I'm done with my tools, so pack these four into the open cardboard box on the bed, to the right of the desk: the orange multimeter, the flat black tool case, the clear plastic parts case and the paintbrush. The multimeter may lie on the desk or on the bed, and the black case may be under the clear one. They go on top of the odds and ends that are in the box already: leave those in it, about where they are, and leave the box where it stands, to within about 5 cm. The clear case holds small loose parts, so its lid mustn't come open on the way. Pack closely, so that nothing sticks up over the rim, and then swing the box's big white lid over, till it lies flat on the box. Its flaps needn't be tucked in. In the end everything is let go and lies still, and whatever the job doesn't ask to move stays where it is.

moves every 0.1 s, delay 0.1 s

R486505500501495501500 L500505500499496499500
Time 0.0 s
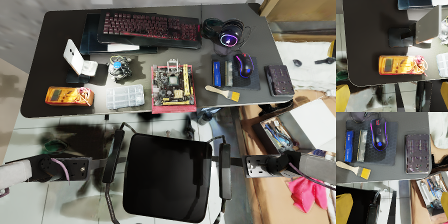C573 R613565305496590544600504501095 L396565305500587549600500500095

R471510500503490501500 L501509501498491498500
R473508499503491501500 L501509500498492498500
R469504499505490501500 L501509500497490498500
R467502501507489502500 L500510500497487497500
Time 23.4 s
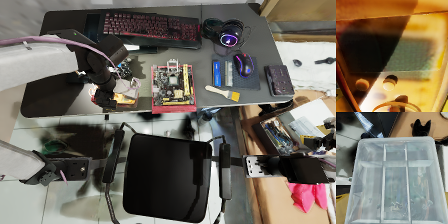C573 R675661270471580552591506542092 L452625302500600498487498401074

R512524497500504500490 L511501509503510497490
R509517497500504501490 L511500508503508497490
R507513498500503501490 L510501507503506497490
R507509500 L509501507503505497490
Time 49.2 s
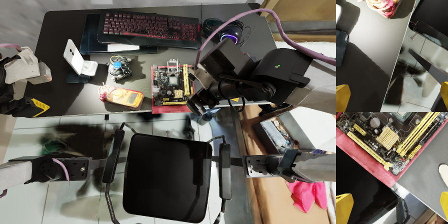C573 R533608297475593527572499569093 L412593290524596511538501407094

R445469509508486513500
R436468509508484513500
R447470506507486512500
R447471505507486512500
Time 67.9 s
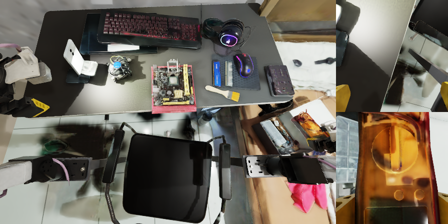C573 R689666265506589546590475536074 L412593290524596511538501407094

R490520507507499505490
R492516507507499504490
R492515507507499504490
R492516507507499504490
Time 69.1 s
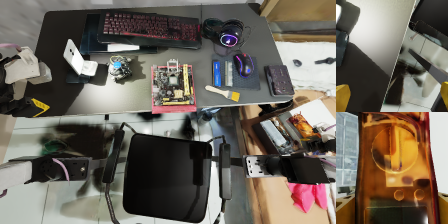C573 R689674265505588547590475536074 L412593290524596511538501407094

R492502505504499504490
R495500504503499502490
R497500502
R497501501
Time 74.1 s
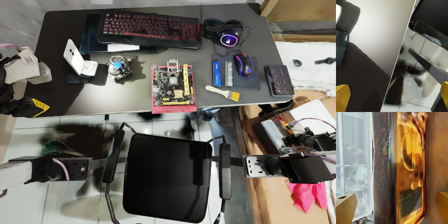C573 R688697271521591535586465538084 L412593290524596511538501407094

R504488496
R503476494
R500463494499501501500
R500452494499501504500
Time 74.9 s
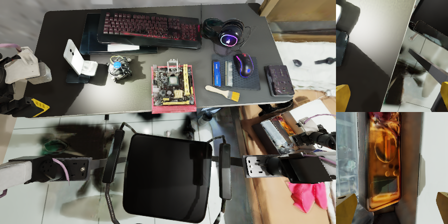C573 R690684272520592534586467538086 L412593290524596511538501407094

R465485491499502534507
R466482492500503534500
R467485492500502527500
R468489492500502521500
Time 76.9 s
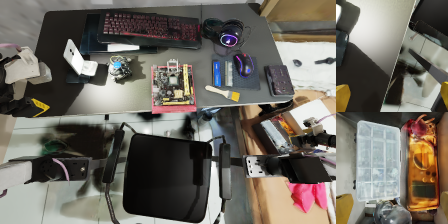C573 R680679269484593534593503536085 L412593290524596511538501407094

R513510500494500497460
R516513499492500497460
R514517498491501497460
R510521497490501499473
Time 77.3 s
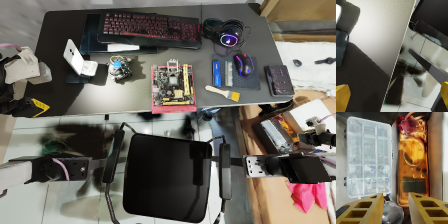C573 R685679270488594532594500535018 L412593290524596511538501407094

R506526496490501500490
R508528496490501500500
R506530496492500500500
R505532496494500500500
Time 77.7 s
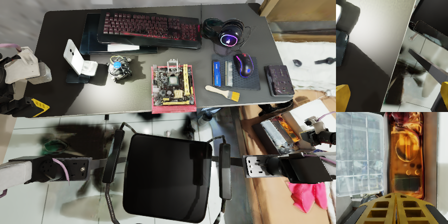C573 R688683270490596526594501535000 L412593290524596511538501407094

R503533495495500500500
R502533496496500500500
R502528496496500500500
R502524496497500500500
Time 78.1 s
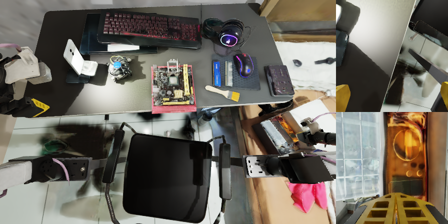C573 R689689269489596524594502535000 L412593290524596511538501407094

R501522495497500499500
R500521495497500499500
R499522495497500500500
R498523495497500500500
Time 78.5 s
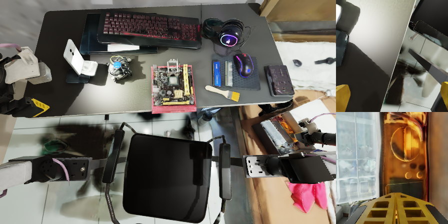C573 R689692269490596524594501535000 L412593290524596511538501407094

R498523494497500500500
R498523494497500500500
R499520494497500500500
R500520494497500500500
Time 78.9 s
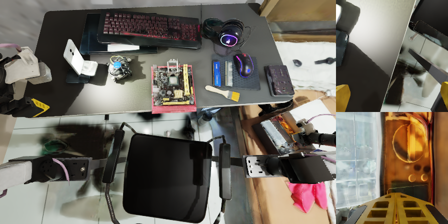C573 R689695269489596524594502535000 L412593290524596511538501407094

R500520494497500500500
R499519494497500500500
R498517494497499500500
R497516494497499500500
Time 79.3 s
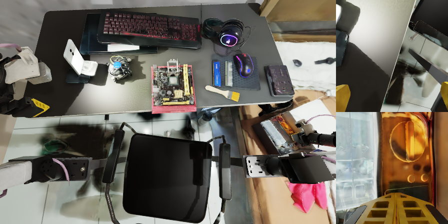C573 R690697269490596524594502534000 L412593290524596511538501407094

R497515494497499500500
R497515494497499500500
R497515494497499501500
R497514495497499501500
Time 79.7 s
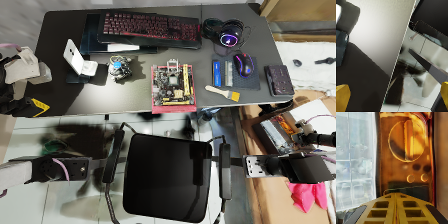C573 R689698269490597524594502534000 L412593290524596511538501407094

R498509496
R500504497
R500504497
R500503498
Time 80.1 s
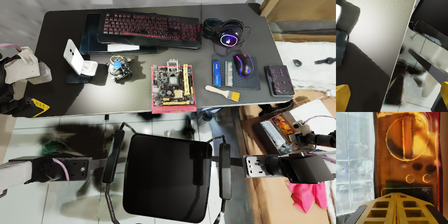C573 R689700268488597523594503535000 L412593290524596511538501407094

R500503498
R500503498
R500502498
R500502498
R500502498
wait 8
R498485499
R497469499
R495450500499500500514
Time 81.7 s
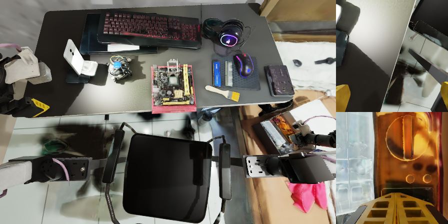C573 R689700268488597522594503535000 L412593290524596511538501407094

R496433503500500500506
R495418510503497499511
R489412515505495499505
R475413517505492502523
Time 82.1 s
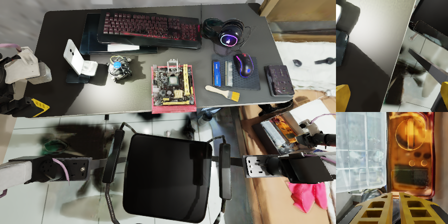C573 R687688266489598519594503535007 L412593290524596511538501407094

R464417519505489505518
R458419520506488506527
R455419519506488507518
R463440515506491507526
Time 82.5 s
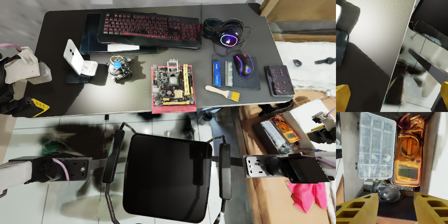C573 R682663270490598519589501545042 L412593290524596511538501407094

R462440515506491507518
R457437514506491508510
R449427517507489508516
R458439516507491507515
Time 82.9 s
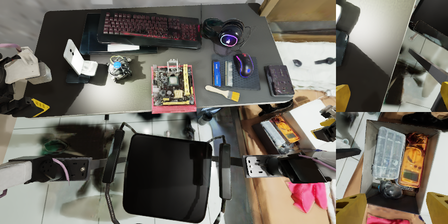C573 R675647273486597518585502553067 L412593290524596511538501407094

R454441516507491507508
R445446517506490509511
R435438522506488508511
R447448519507491506510
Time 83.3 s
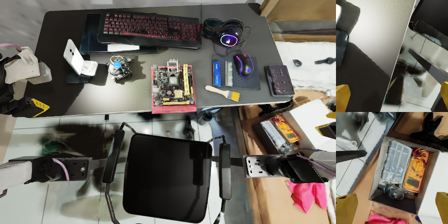C573 R665633277482597518578503562086 L412593290524596511538501407094

R448459515506494507505
R449471511505496509500
R445472512504496508500
R450474512505497508500
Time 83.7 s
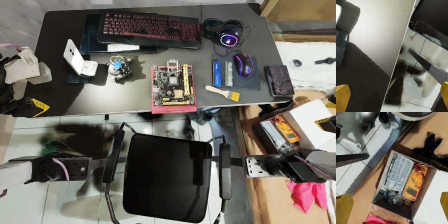C573 R654624283479596518571502570093 L412593290524596511538501407094

R450476512505498507500
R448479511505498508500
R442481512504497508500
R451481511505498507500
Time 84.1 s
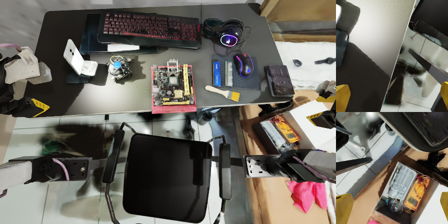C573 R645620286477596518567502575093 L412593290524596511538501407094

R452481510505499507500
R450482510504499508500
R444481512504498508500
R452482510504499508500
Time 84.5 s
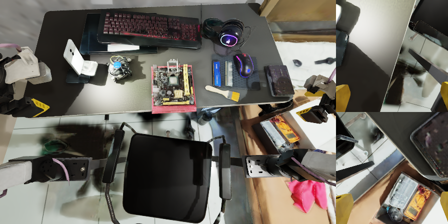C573 R634618291475595517561502579093 L412593290524596511538501407094

R453482508504500508500
R452483508504499508500
R446482510504498507500
R454483508505499507500
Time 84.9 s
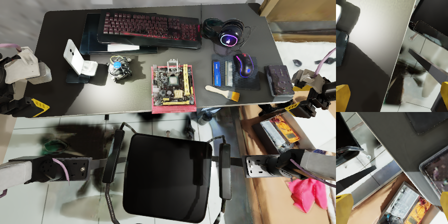C573 R620616296472595515555503583093 L412593290524596511538501407094

R455483509505500508500
R454483509505499508500
R448483511504497508500
R456483509504498508500
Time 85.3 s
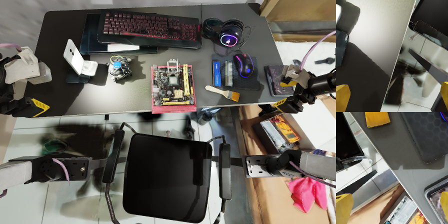C573 R610615299470594515551503586093 L412593290524596511538501407094

R458484511505499508500
R456485514505499508500
R451486517505497508500
R457487514505498508500
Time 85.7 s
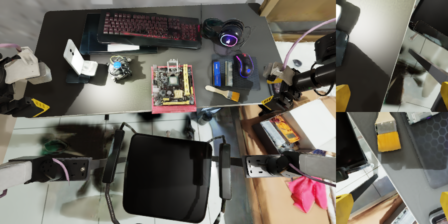C573 R597615302468594513545503589093 L412593290524596511538501407094

R464489513505499508500
R469490511504500508500
R469491510504499508500
R471491509504499507500
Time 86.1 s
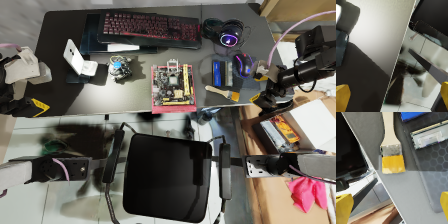C573 R588616305466593512541503591093 L412593290524596511538501407094

R475488508504499507500
R478487507504500507500
R480487506504500507500
R481487505504500507500
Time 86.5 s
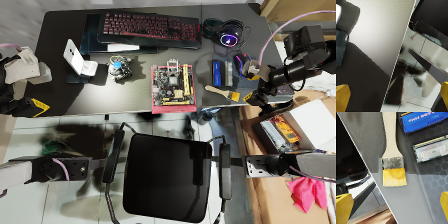C573 R583618307466593512539503592093 L412593290524596511538501407094

R481487505503499507500
R481488504503499507500
R483487503503499507500
R485485502503500507500
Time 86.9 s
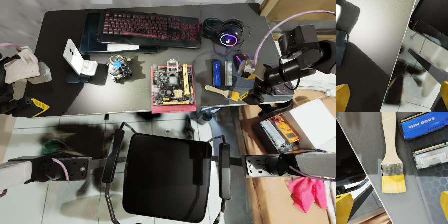C573 R581619309465593512538503592093 L412593290524596511538501407094

R487484501503500507500
R488484501502500506500
R488485500502500506500
R488485500502500506500
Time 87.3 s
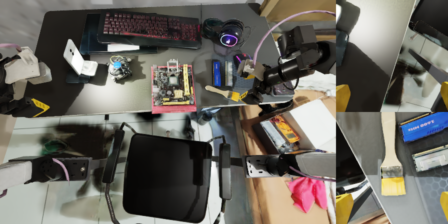C573 R580619309465593512538502592093 L412593290524596511538501407094

R489486499502500506500
R492488499502500505500
R495489499502500503500
R498493499
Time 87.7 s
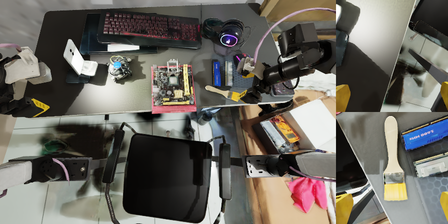C573 R578617309461591513539503592093 L412593290524596511538501407094

R500497499
hold
hold
hold
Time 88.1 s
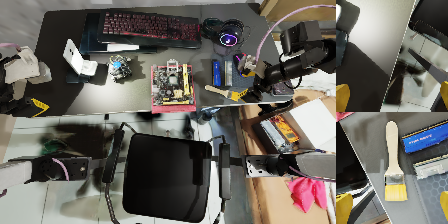C573 R577615309460590514539503592093 L412593290524596511538501407094

hold
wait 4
R494513503500500500463
R487526505500500500463
R482537506500500500460
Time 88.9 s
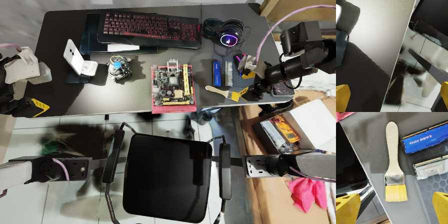C573 R576615310459590515538502592067 L412593290524596511538501407094

R482544503498500499474
R487538504499501499484
R490530507
R492525507
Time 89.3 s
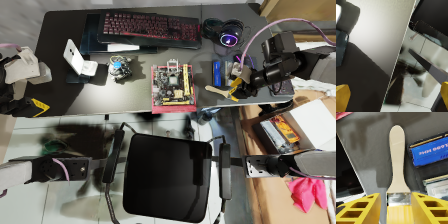C573 R571625310459590513536503593032 L412593290524596511538501407094

R495522504
R496522501
R498522500498502498500
R498522499498502498500
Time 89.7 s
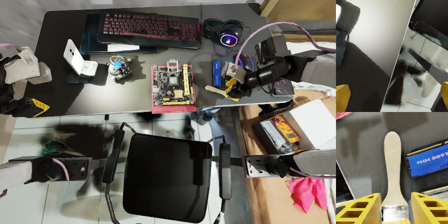C573 R568628313458590515537501593032 L412593290524596511538501407094

R498522498498502498500
R498521497498501498500
R498521498498501498500
R499520497498501498500
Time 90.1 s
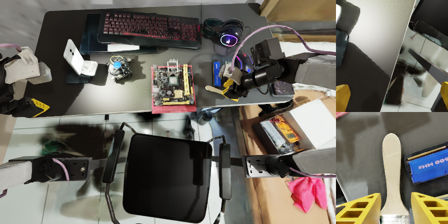C573 R567631313458589515537501593032 L412593290524596511538501407094

R501518496498501498500
R502515496498501498500
R503514496498501498500
R503514495497501498500
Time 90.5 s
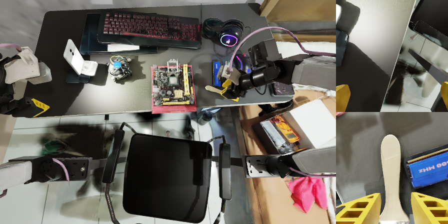C573 R566632314458589516537501593032 L412593290524596511538501407094

R503514495497501497500
R503512495497501498500
R502507497
R500502499
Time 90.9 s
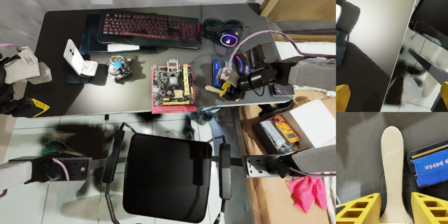C573 R567636313460590514538503593032 L412593290524596511538501407094

hold
hold
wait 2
R500500499500500500495
R500500499500500500495
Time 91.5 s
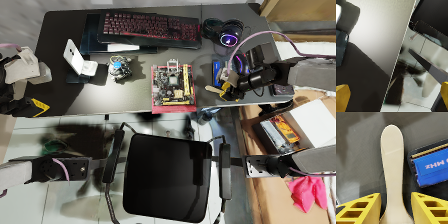C573 R567636313460590514538503593031 L412593290524596511538501407094

R500500499500500500490
R500500500500500500490
R500500499500500500490
R501500499500500499490
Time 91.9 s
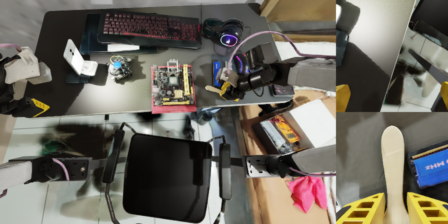C573 R567636313459590514538503593022 L412593290524596511538501407094

R502501499499500499490
R503501498499501498490
R503501498499501498491
R503501499499501498495
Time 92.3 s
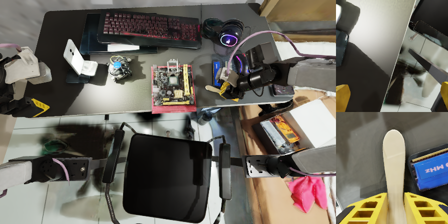C573 R566635313458590515537502593018 L412593290524596511538501407094

R503501499499501499495
R505485495499501499495
R507470491499501499505
R514451484
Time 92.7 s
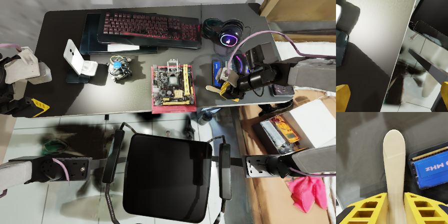C573 R567635312460591513538503593018 L412593290524596511538501407094

R517434484501501502500
R526440488503503503500
R532457487502503503500
R536475483499503503500
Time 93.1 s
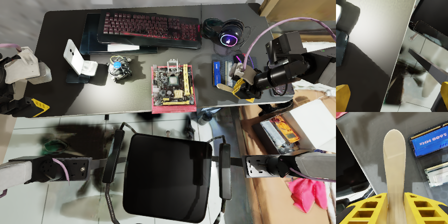C573 R575620307463592515543502590018 L412593290524596511538501407094

R523485486499500503500
R522490487500500504500
R524493486500500505500
R532494486501501506500
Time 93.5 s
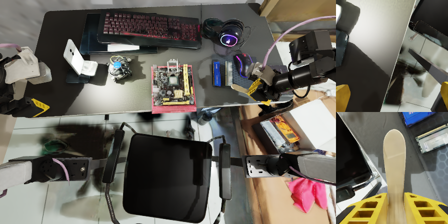C573 R585617303466593515549504587018 L412593290524596511538501407094

R523493490502500505500
R521492491503499506500
R522492490503498506500
R531493489503501506500
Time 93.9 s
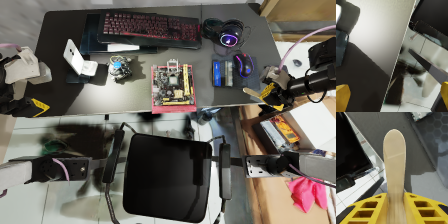C573 R598618298467593514555508583017 L412593290524596511538501407094

R522493491503499505500
R520493491504498505500
R522493491504499505500
R531494490503501505500
